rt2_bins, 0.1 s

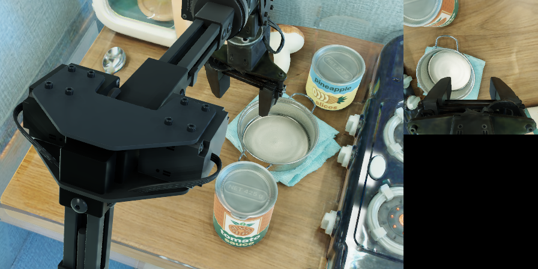R 388 5 85, -3 -8 -100, 15 98 -9, 50. Camera 11 -97 609, 50 20 -84, 38 -92 0

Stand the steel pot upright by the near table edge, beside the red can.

0 128 128 126 128 128 128 0
